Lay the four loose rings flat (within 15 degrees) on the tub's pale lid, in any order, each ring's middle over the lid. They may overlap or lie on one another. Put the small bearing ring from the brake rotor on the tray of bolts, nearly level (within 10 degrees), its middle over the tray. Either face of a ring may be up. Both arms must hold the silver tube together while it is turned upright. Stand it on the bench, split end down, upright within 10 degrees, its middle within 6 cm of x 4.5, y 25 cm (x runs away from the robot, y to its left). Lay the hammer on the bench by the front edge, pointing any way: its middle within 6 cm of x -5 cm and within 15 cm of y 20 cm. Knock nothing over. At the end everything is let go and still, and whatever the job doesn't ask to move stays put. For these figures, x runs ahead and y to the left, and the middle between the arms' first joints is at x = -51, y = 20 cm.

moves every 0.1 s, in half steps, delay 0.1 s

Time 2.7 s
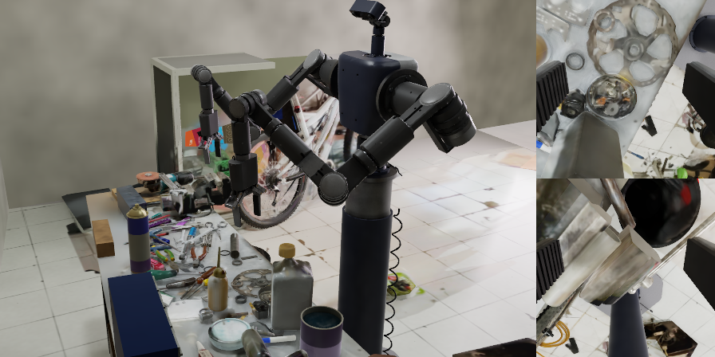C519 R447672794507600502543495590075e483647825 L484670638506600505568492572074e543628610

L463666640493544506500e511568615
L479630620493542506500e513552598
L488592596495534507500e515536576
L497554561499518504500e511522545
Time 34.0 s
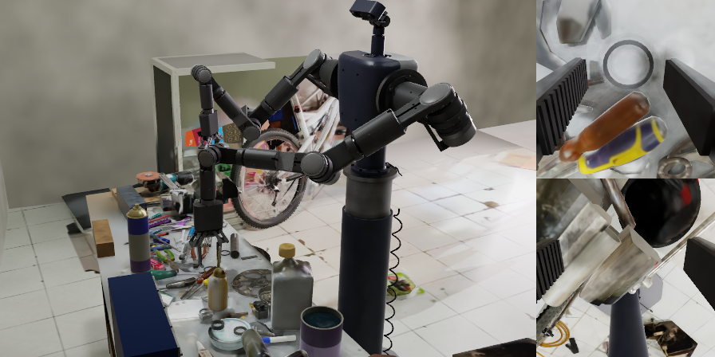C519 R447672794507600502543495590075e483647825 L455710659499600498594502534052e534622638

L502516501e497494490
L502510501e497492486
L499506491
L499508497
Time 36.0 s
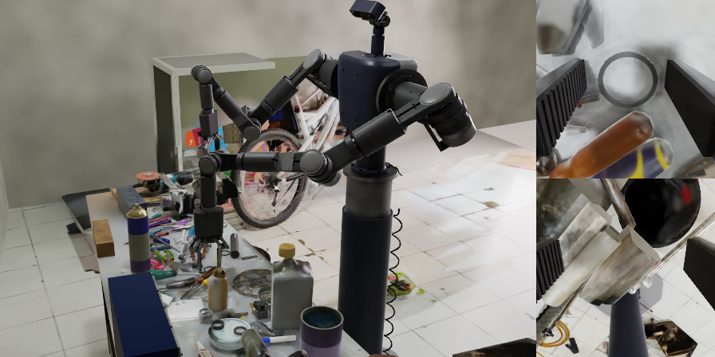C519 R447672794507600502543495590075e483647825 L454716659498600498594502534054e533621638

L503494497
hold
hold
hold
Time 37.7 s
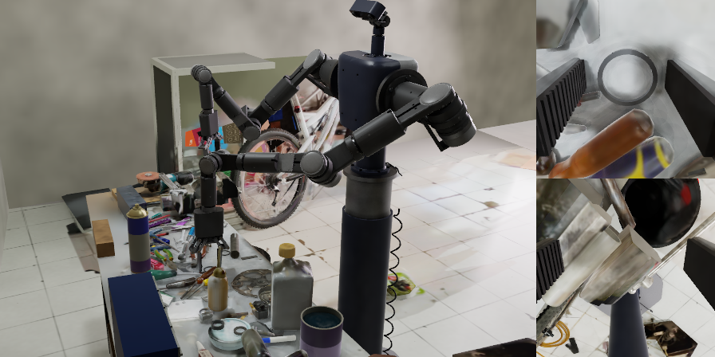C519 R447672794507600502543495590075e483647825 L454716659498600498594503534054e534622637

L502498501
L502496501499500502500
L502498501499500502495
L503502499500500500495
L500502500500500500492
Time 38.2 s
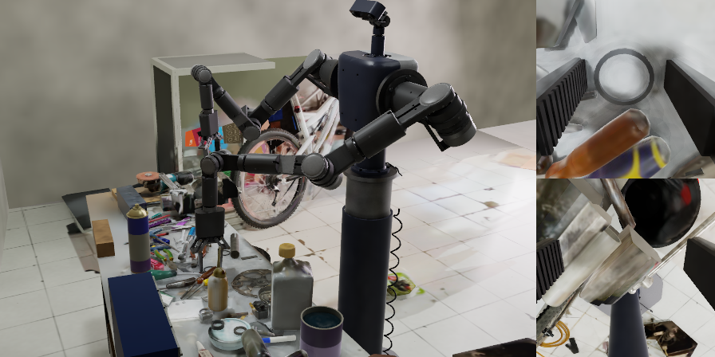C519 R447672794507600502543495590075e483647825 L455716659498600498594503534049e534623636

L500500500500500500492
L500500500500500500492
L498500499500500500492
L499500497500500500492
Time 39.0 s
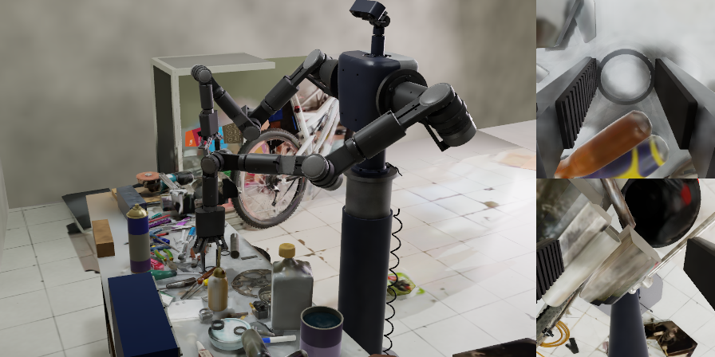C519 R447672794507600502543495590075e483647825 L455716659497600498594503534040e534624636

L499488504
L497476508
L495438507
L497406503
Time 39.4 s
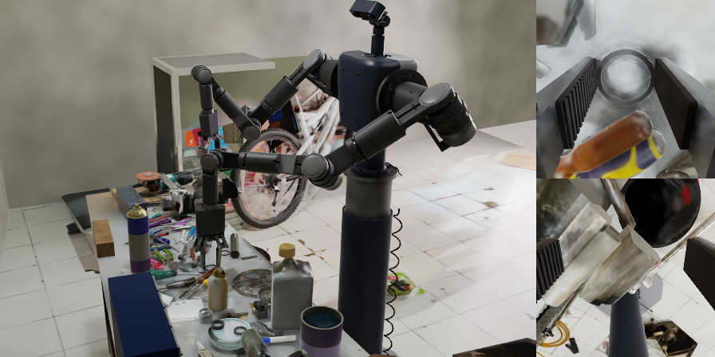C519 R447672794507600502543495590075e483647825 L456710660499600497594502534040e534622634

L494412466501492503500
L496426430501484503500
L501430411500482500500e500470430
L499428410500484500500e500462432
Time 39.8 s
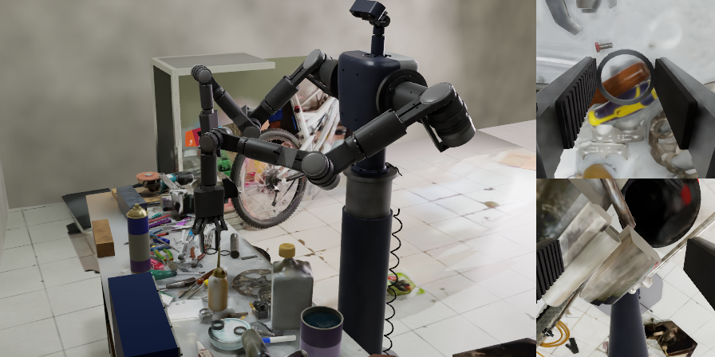C519 R447672794507600502543495590075e483647825 L456693650499600499591502542040e534618626

L497424405497484501500
L500424408499482502500
L499426410502482501500
L500424408500482500500
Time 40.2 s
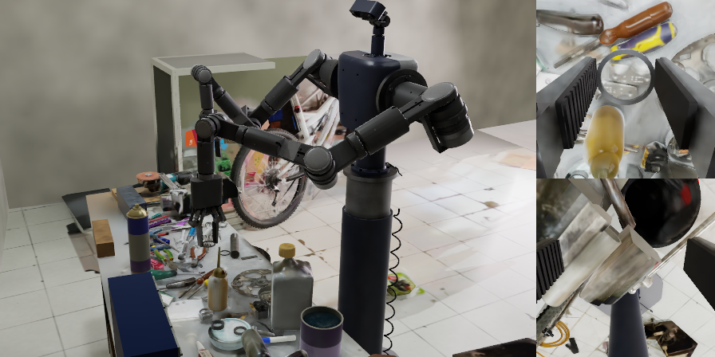C519 R447672794507600502543495590075e483647825 L457680634499600498586502552040e534611615

L499424410499482502500
L499424410499482502500
L501426411500482500500
L501422411500482500500
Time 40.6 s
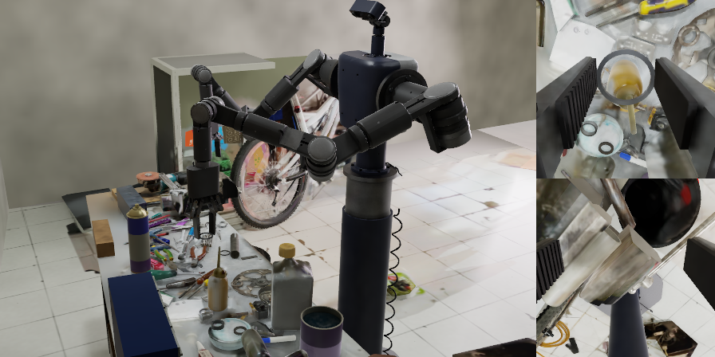C519 R447672794507600502543495590075e483647825 L457663613499600498577502563040e535600606

L499428421499482502500
L500438432501482503500
L500464460502488501500
L499486487e497494508
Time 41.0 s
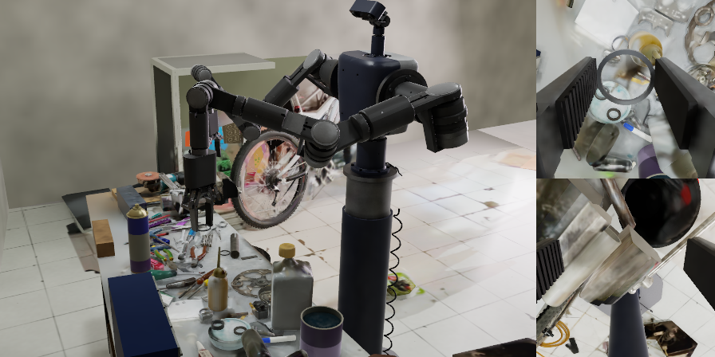C519 R447672794507600502543495590075e483647825 L458651599499600499569502572040e535591603

Le497506509
L498502506
hold
hold
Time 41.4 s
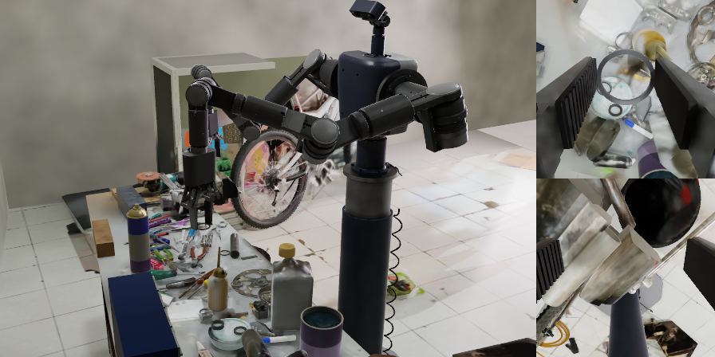C519 R447672794507600502543495590075e483647825 L457651600499600499569501572040e535590603

hold
L501530479500496500500e506518489
L512608428504480500500e522556463
L536692368505464498500e546596440
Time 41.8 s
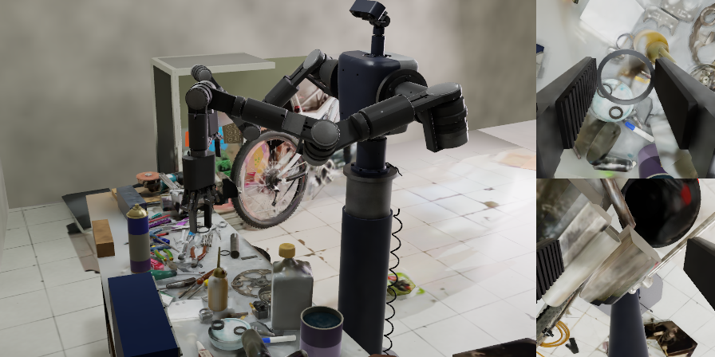C519 R447672794507600502543495590075e483647825 L457660594498600500565501576040e538596600

L572738328501458496500e565616428
L595722337500462496500e571608435
L583654386498474495500e553570456
L543566452500488496500e523528483
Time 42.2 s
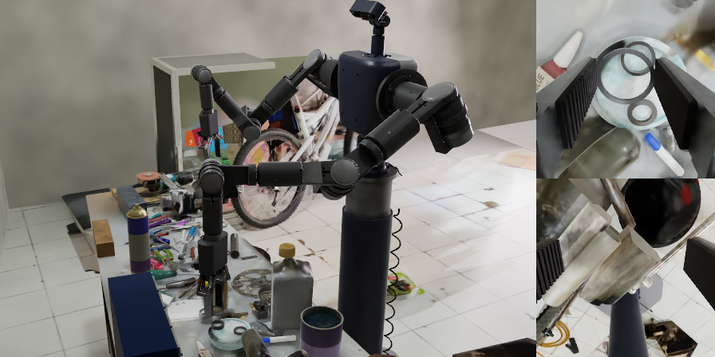C519 R447672794507600502543495590075e483647825 L471702563500600500543500590040e547613589

L512512490
hold
hold
hold
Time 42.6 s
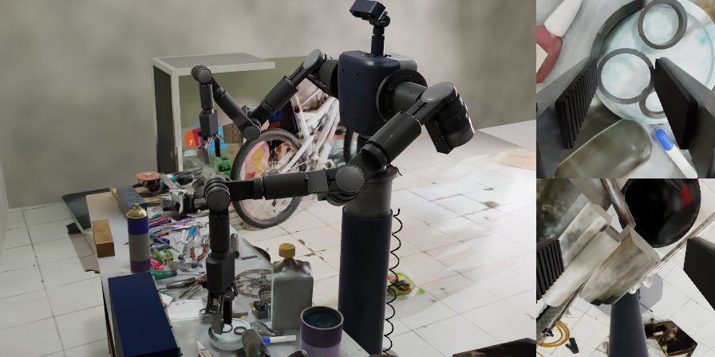C519 R447672794507600502543495590075e483647825 L473703562501600500542500591040e549615588

L500510500
L500518500
L500520500
L502520501
L502516501
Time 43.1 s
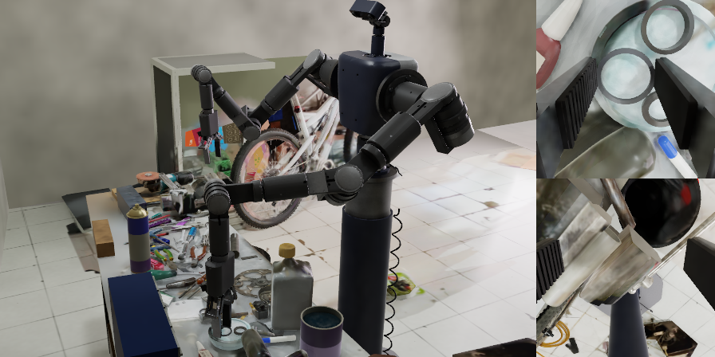C519 R447672794507600502543495590075e483647825 L472706562500600500542500591040e549615588

L500512500
L500506500498500499514
L500500500498500499513
L500502500500500500510
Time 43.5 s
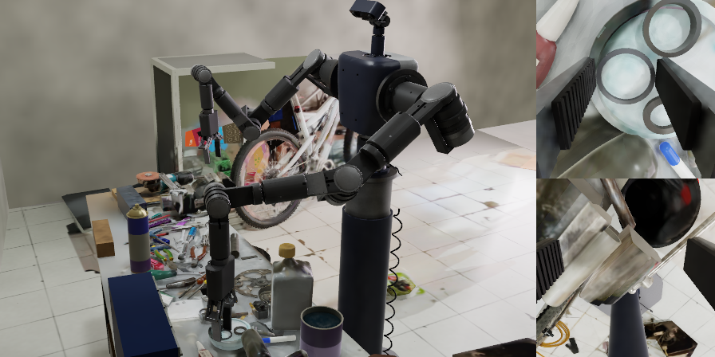C519 R447672794507600502543495590075e483647825 L472708562500600500542500591046e548616589

hold
hold
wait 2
L500480500
L500460500
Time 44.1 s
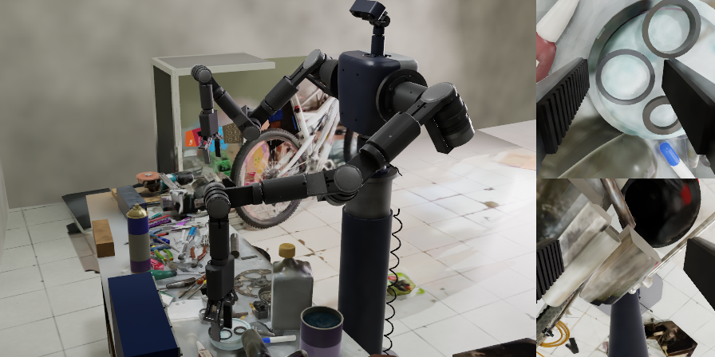C519 R447672794507600502543495590075e483647825 L473707563501600500542500591051e548616589

L481448529499502502500
L463444559500502504500
L451440580502504505500
L451438582
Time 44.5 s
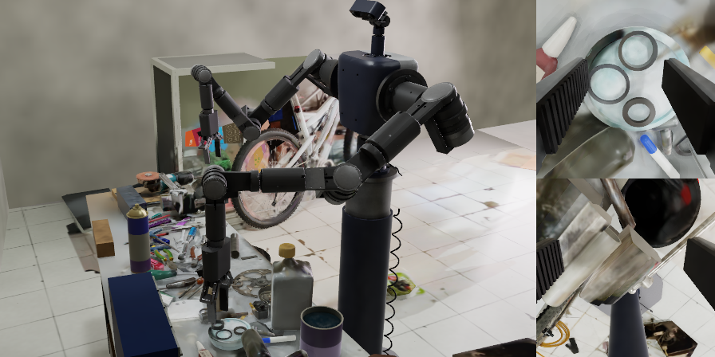C519 R447672794507600502543495590075e483647825 L467696572499600500543500590051e546614591

L447436585500502504500
L445436584500504504500
L449438586500504504500
L449434586
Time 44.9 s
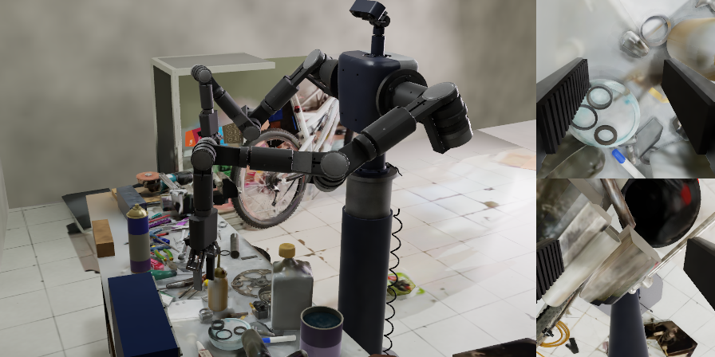C519 R447672794507600502543495590075e483647825 L458685587497600501544501590051e540608598

L454442577500504504500
L458444568502504505500
L477470538
L491488514
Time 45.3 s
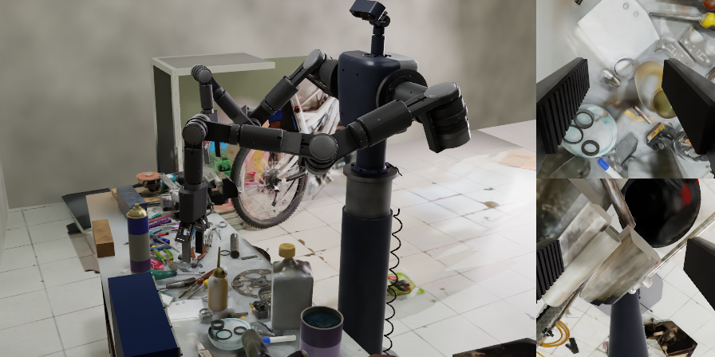C519 R447672794507600502543495590075e483647825 L450674601494600502546501589051e535601606

hold
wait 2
R500500496e501500498
R499504485500504500500e499500491
R498510470499508497500e500500483
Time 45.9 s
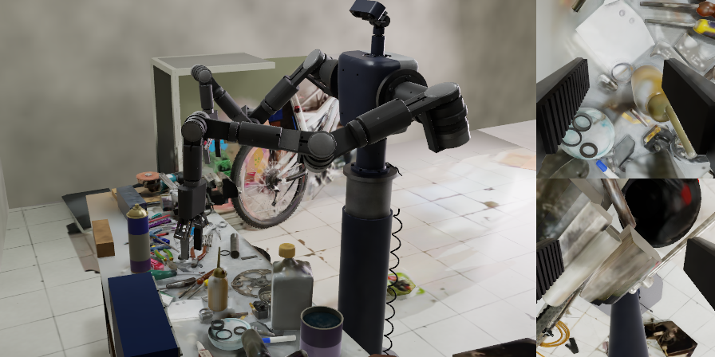C519 R447672793506600502544495590075e483647823 L449673602494600502546501589051e534600608

R498514452498510495500e500498472
R500518436498512495500e499496463
R501520422500514496500e499496457
R505522412500516496500e501494451
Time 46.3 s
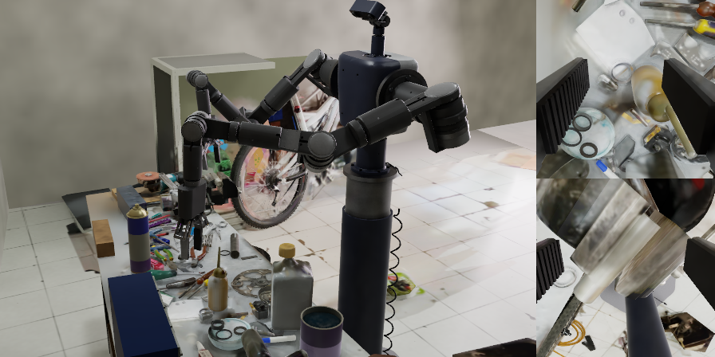C519 R446676783509600500552495585075e483647818 L449673602494600502546501589051e534600608

R510524404500518494500e501492445
R514528392500520494500e503488439
R518528387502522494500e505486436
R526528384506524496500e505482434
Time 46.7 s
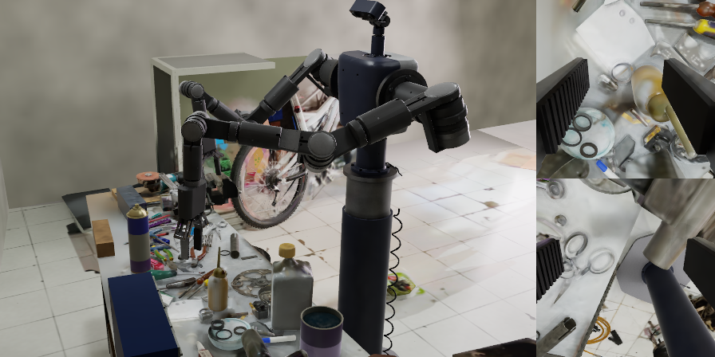C519 R448682759514599499567492573075e484644805 L449673602494600502546501589051e534600608

R531528381508524496500e506480432
R536528385507524498500e510478431
R540528387508526501500e512476432
R544528393510526502500e512474432
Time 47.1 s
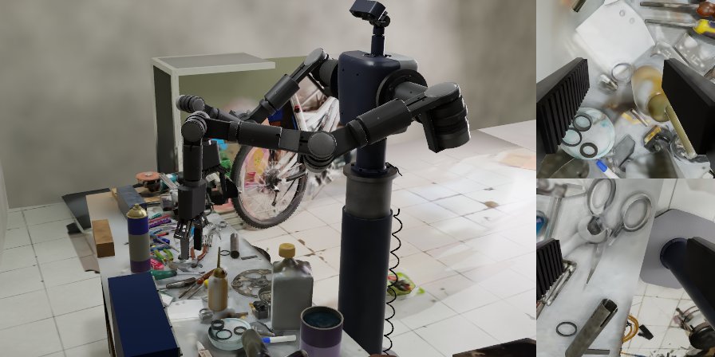C519 R454688738515599501580487559075e485641793 L449673602494600502546501589051e534600608

R543528401511524504500e514472435
R542526409511524506500e517472438
R542524415510524508500e518472440
R538524427509524510500e518472445
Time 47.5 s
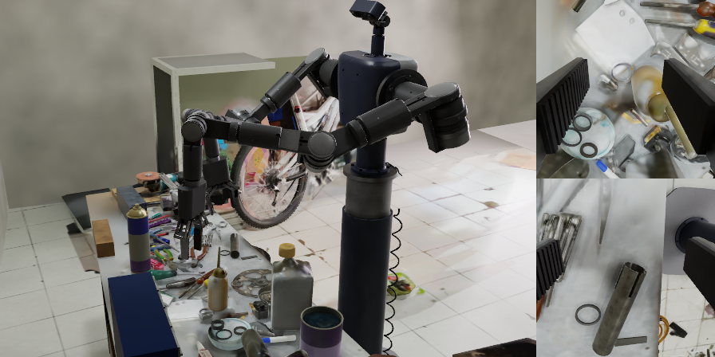C519 R462695718512599506591487539075e488635780 L449673602494600502546501589051e534600608

R535522434510524512500e519472449
R531520445508522514500e519474454
R524516451506518513500e516476461
R519516460507516511500e516476463
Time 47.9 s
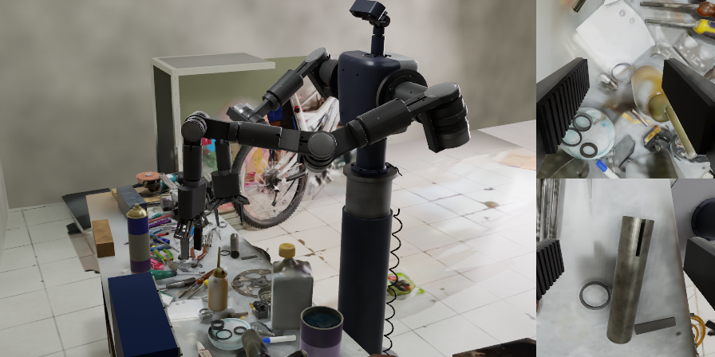C519 R469701704504599512598494518075e492630770 L449673602494600502546501589051e534600608

R514512467505514510500e516480469
R512508474503512510500e512486479
R508506484502508507500e507490486
R503502491500504504500e505494493
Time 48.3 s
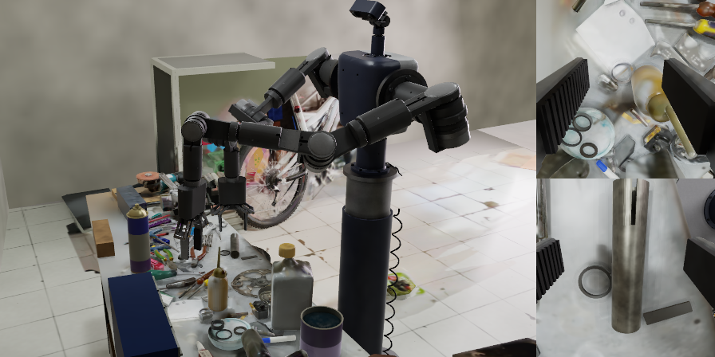C519 R471703699498599514600501509074e495626764 L449673602494600502546501589051e534600608

Re501498498
hold
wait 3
R503512497500502500494
R506522496500502500494
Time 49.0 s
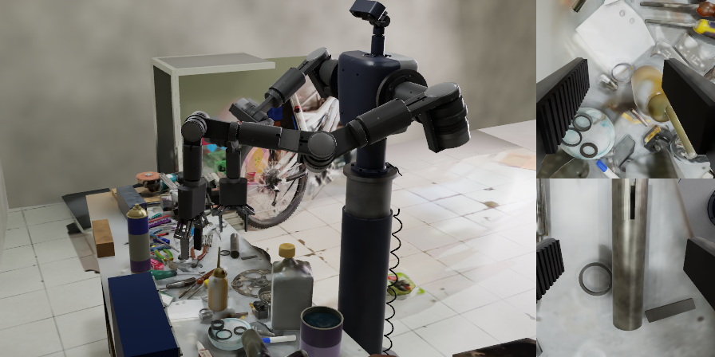C519 R471703698497599514600502508074e495626764 L449673602494600502546501589051e534600608

R508524496501502498488
R508524496501502498488
R504522500502500501491
R503522499
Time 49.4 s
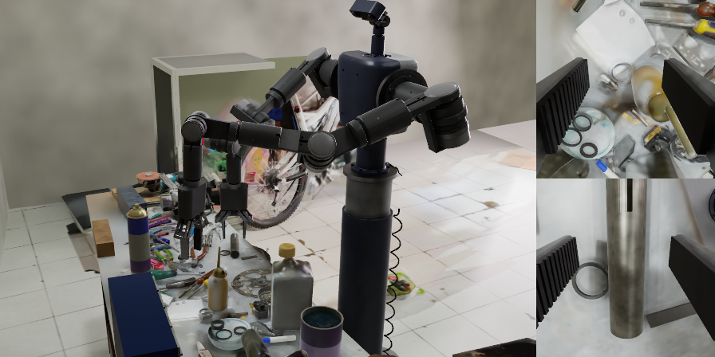C519 R472708697498599514600502506057e497626763 L449673602494600502546501589051e534600608

R503522499
R502522501
R501522503
R502522501
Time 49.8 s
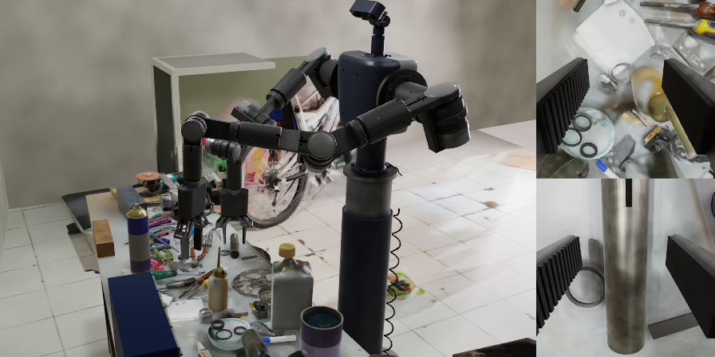C519 R472713697497599514600502506056e498627762 L449673602494600502546501589051e534600608

R502514501500500500494
R502504501500500500494
R500500500500500500488
R500500500500500500488
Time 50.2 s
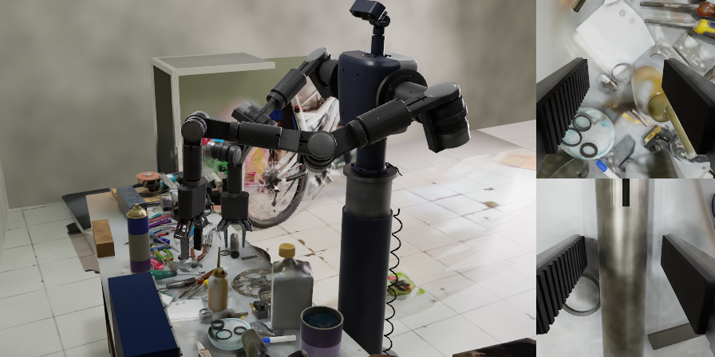C519 R472715697497599515600502506048e498628762 L449673602494600502546501589051e534600608

R500500500500500500488
R500500500500500500488
R500500500500500500488
R500500500500500500488
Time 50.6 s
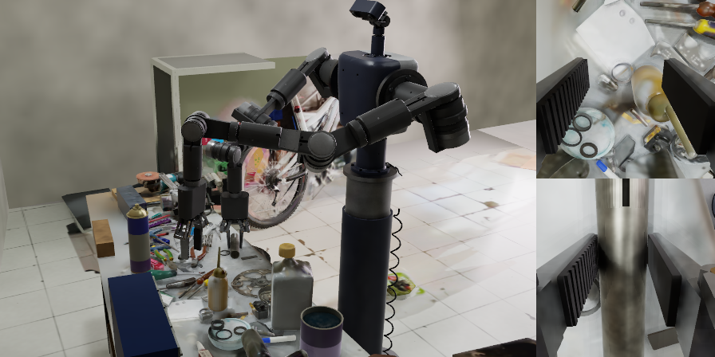C519 R472715697497599515600502506031e498628762 L449673602494600502546501589051e534600608

R500500500500500500488
R500500500500500500494
R500500500500500500494
R499476502500500500494
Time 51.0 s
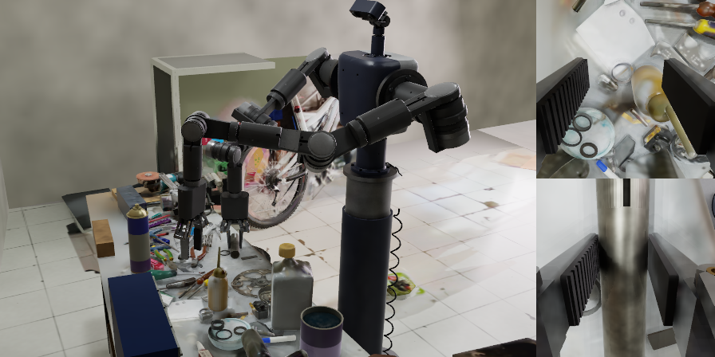C519 R472714697497599515600502506030e498628763 L449673602494600502546501589051e534600608

R499454504500500500504
R476446530500492500500
R456444554501484498500
R443448568500484500500
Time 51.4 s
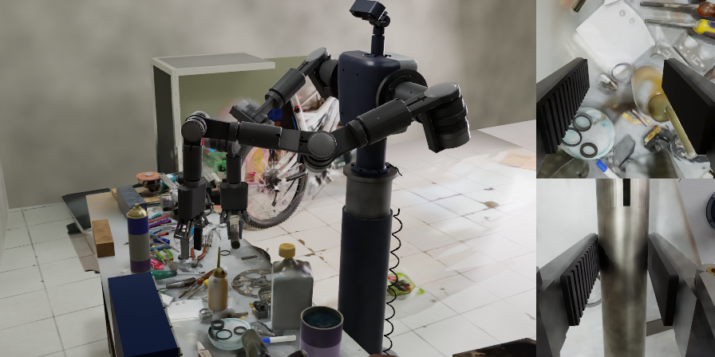C519 R471706701498599515599500511030e494627766 L449673602494600502546501589051e534600608

R443450568500486500500
R443448573502486501500
R444448571502486501500
R445450569501484498500
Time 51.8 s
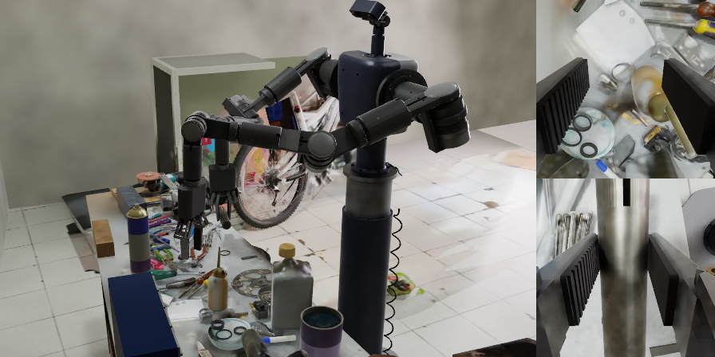C519 R459693718497599516597499525030e484626779 L449673602494600502546501589051e534600608

R445452567501486498500
R456460554502490501500
R469472538501494503500
R485486518
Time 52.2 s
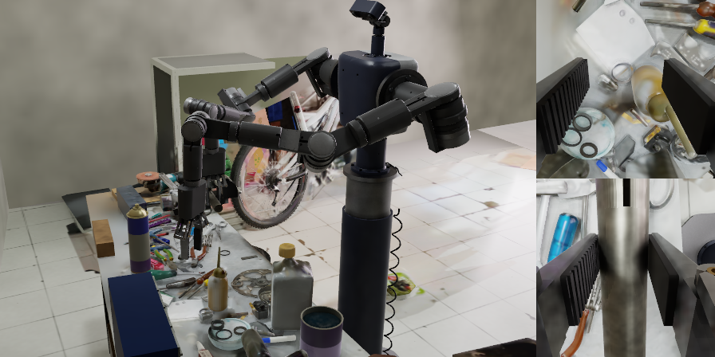C519 R451685728497599516594498534030e478624788 L449673602494600502546501589051e534600608

R493496506
hold
hold
L500516517498500499500e498512510
L501560566492502497500e496550533
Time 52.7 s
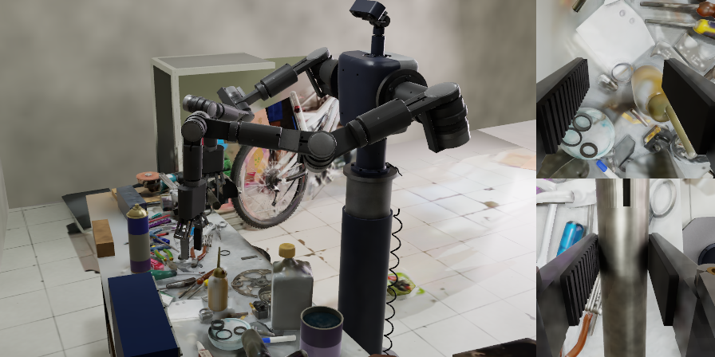C519 R450685729496599516594498534030e477623789 L449674602494600501545501589051e534602609

L506612639491506497500e499596566
L519640708492510499500e510630593
L538644766499512504500e527648610
L558624794509512510500e544642618
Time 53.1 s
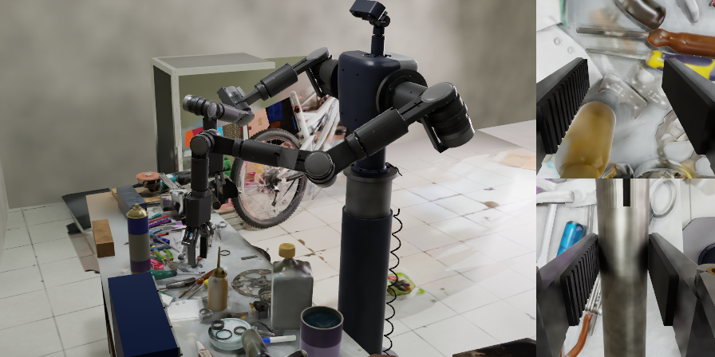C519 R450685729496599516594498534030e477623789 L452698640493600495548508588051e537622625

L568586783517508513500e554622614
L566550736518504509500e550590595
L547522650513502505500e532548563
L523508566506502502500e514520526
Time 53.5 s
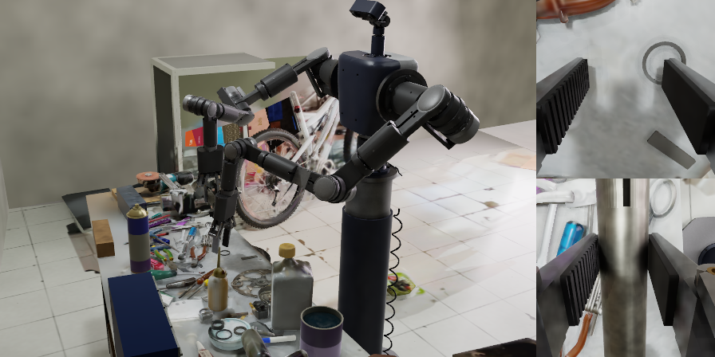C519 R450685729496599516594498534030e477623789 L462709684486599504549504587051e544641642

L507504515
hold
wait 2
L500504500
L500510500503502499500
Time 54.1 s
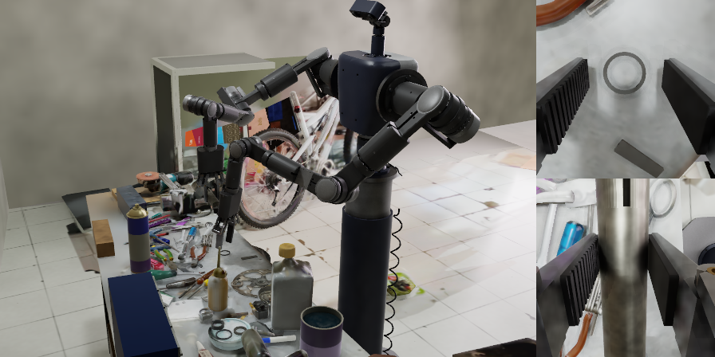C519 R450685729496599516594498534030e477623789 L463710689485599506550503587051e545643644

L500514500e493492478
L501516498e492490476
L497508490
L500508496
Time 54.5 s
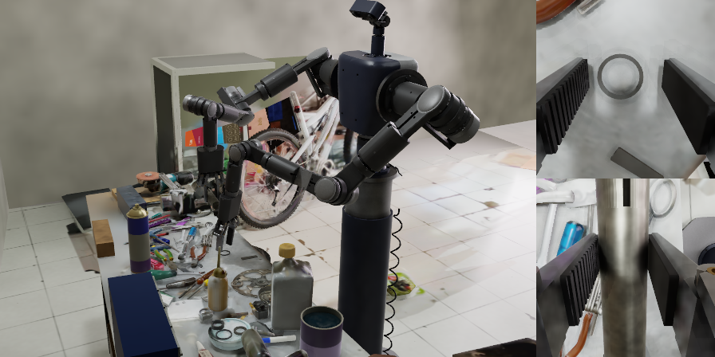C519 R450685729496599516594498534030e477623789 L463713689485599507551501586051e544642642

L500510500
L500510500
L500510500e497496490
L501510498e496496488
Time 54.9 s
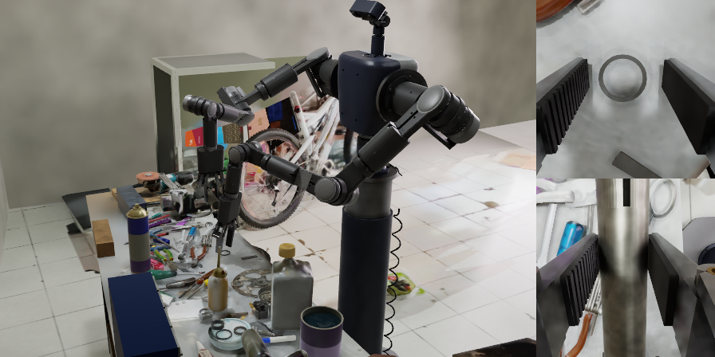C519 R450685729496599516594498534030e477623789 L463715690486599507551501586051e544642641

L498508493
L501506498
L500506500
L500504500
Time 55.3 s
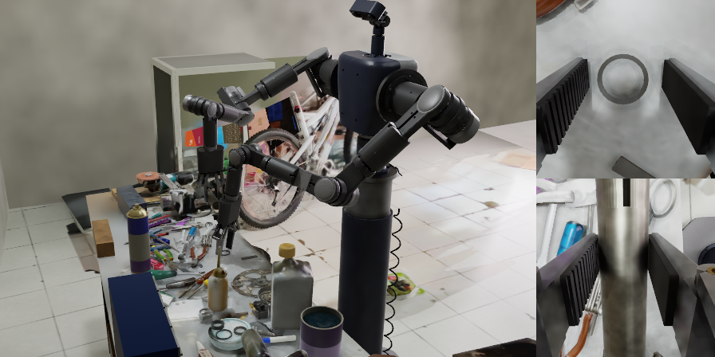C519 R450685729496599516594498534030e477623789 L463716689485599507551501586051e544641640

L500504500
L500504500
L500506500
L500506500
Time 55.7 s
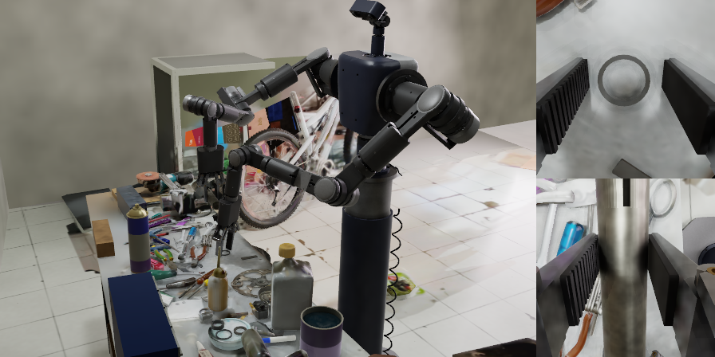C519 R450685729496599516594498534030e477623789 L463716689485599507550501586051e544642641

L501506498
L500500500
L500500500
L501500498
L503498499
